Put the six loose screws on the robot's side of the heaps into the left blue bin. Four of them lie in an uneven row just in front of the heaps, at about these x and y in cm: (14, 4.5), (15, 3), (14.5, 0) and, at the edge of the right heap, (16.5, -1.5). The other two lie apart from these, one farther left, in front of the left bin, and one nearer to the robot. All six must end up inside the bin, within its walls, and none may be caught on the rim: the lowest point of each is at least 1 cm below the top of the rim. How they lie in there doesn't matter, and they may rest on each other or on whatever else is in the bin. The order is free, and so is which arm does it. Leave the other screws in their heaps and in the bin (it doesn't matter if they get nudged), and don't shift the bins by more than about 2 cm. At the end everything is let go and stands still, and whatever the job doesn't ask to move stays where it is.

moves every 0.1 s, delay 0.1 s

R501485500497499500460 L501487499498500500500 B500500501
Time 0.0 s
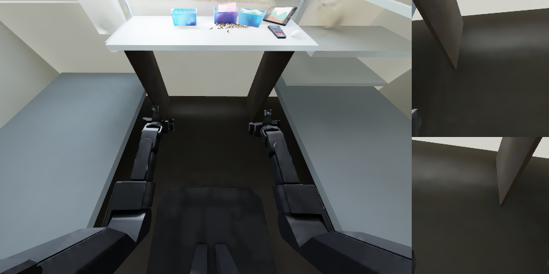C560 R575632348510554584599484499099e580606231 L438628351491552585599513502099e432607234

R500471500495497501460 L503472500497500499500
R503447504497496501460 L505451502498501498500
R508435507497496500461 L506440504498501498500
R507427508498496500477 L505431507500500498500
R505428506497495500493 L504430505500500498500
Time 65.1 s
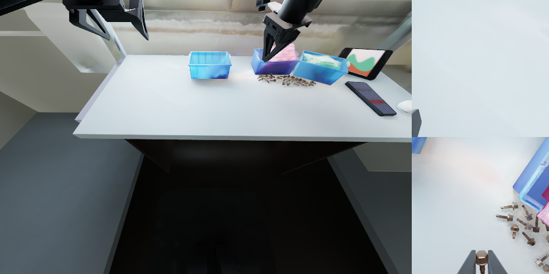C560 R542546348491599514585500552009e605483292 L448533345499588547600501501099e389498282

R469485516501505500492e466482513
R466486518502507500492e461483514
R470488517503506498492
R469495514501505499492
R468498516500507500492
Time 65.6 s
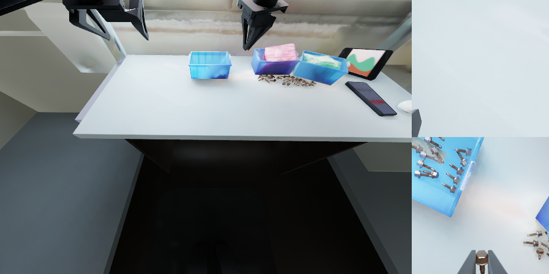C560 R528542354492599515590500543009e590479299 L448533345499588547600501501099e389498282

R467499515500506500492
R465505514500505500492
R466509515500507500492
R468509513500506500492
R469514511500505500492
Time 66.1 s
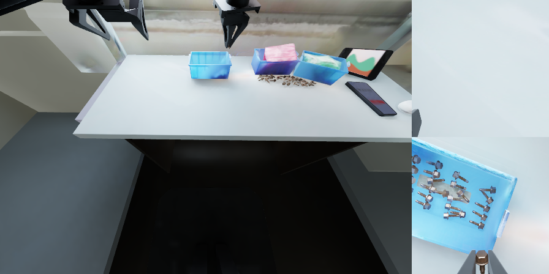C560 R514545360495599516594499533009e574481305 L448533345499588547600501501099e389498282

R472518512500507501492
R474519510500506501492e473520512
R479519506499504500492e480520510
R485517505
R489514505501502500492
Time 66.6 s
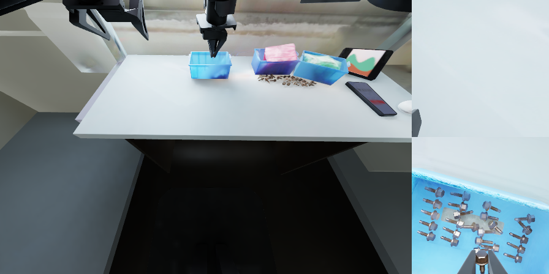C560 R505554364496599515597501524009e564488309 L448533345499588547600501501099e389498282

R490511504
R491506502
R492505501
R494505502
R494507501
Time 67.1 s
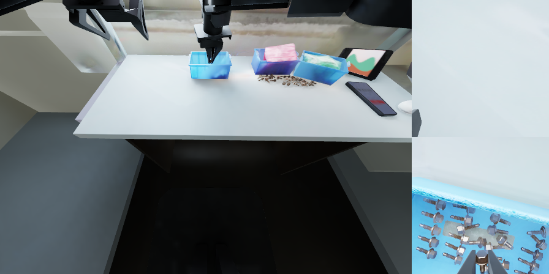C560 R503559365496599516597501523009e562492311 L448533345499588547600501501099e389498282

R494508501
R494507501
R494505501
R494502501501500500514
R495499501501500500509
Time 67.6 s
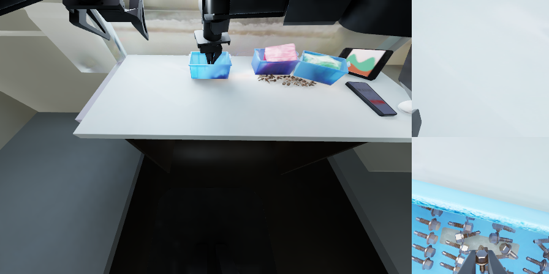C560 R503562365496599516597501522010e562494311 L448533345499588547600501501099e389498282

R495498501500500500507
R495498501
R494499501
R495499500
R497499500
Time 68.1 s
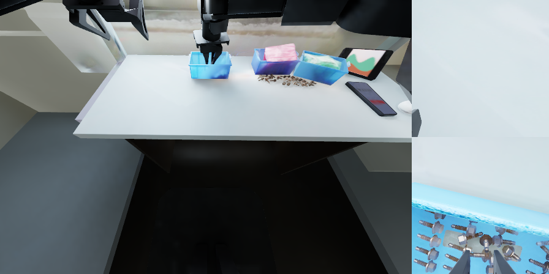C560 R502562365496599516597501523017e561494311 L448533345499588547600501501099e389498282

hold
hold
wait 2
R504482498
R509465497
R525454495502503500500
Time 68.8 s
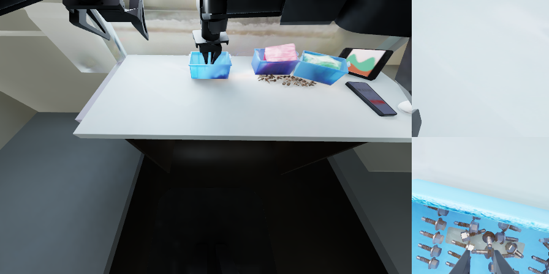C560 R502558364497599514597500523017e563492310 L448533345499588547600501501099e389498282

R541451493503507500500
R547469489501508501500
R541483488500507501500
R536489485499505500500
R523491490
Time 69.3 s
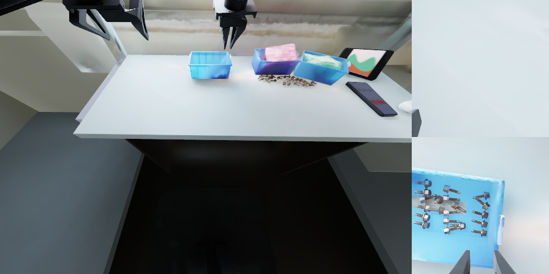C560 R520545360498599517599500510017e576483305 L448533345499588547600501501099e389498282

R526491491500504500500
R533496488500506500500
R543496486500507500500
R530495490500504500500
R527498490500503500500
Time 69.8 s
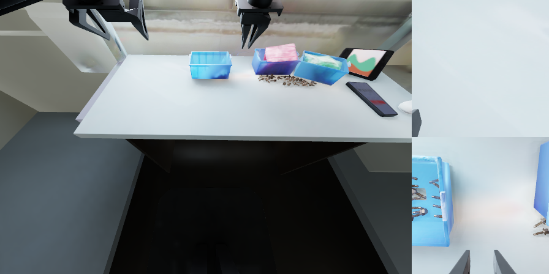C560 R533542357499598518600501501017e588481300 L448533346499588547600501501099e389498282

R532502488500505499500
R542503486499507500500
R531501490499505500500
R528504489499505499500
R533508487500506499500
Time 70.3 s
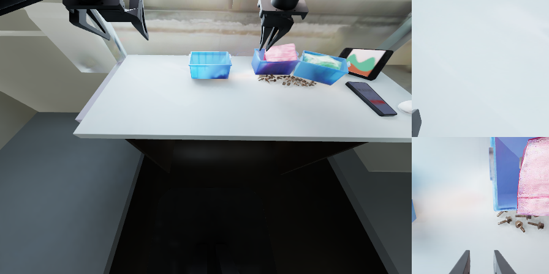C560 R545544353500598518600501493017e599482296 L448533346499588547600501501099e389498282

R541510485499507499500e533510483
R531507489499505500500e525509488
R525513490499504500500
R527517487499505501500
R533520485498506501500
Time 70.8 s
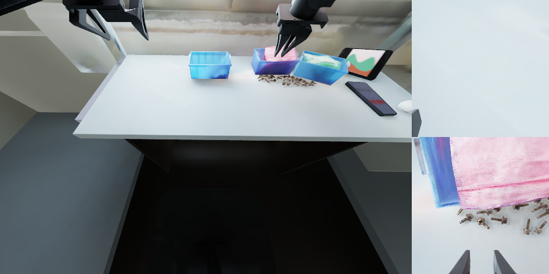C560 R558547350503598519599500484017e607485291 L448533345499588547600501501099e389498282

R523514488498504501500
R514513491499503500500
R513515492499503500500
R515518490498503500500
R514515491498503501500
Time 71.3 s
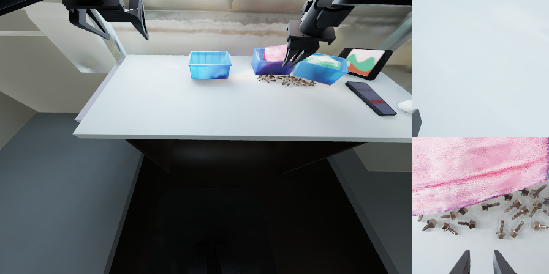C560 R567554347505598518597500477017e613490289 L448533345499588547600501501099e389498282

R509509493
R507509494499501501500
R506509495
R505510494
R505510494
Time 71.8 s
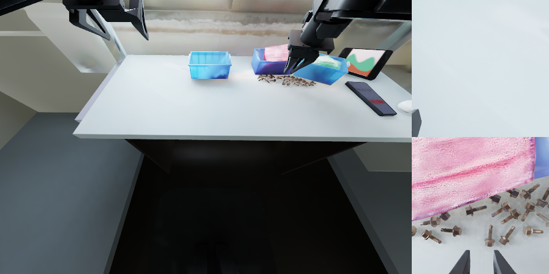C560 R569558346505598518597500476017e615493288 L448533345499588547600501501099e389498282

R505509495
R505508495499501500500
R505505495
R503503495e505506497
R503502495
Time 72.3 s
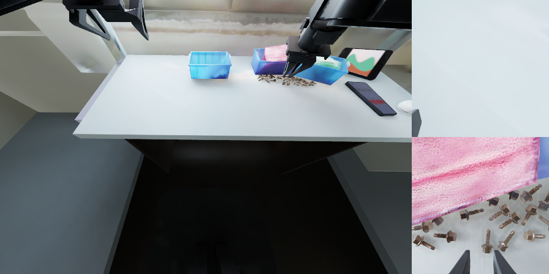C560 R569560346505598517597500475017e616494288 L448533345499588547600501501099e389498282

R503503495
R504501495
R505501496
R504500497
R501500498
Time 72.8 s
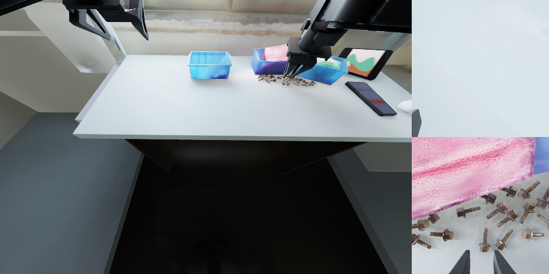C560 R570561345505598517597500475017e617496288 L448533345499588547600501501099e389498282

hold
hold
hold
R500505500
R499509500
R499509499
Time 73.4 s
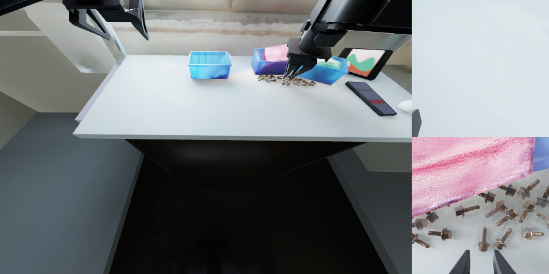C560 R570562345505598517597500475017e617496288 L448533345499588547600501501099e389498282

R499506500
R499504501
R499507500
R500508500
R500505500
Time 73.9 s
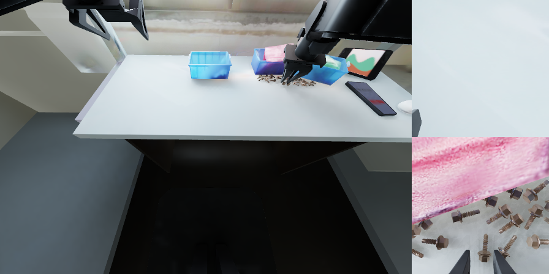C560 R570566345505598517597500475017e617499288 L448533345499588547600501501099e389498282

R500503500
R500503501
R500503500
hold
hold
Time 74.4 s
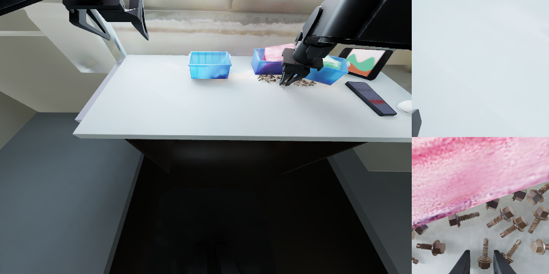C560 R570567345505599516597500475017e617500289 L448533345499588547600501501099e389498282

hold
R500499501500500501483
R500500501500500501483
R501500501500501500492
R500500500500501500492
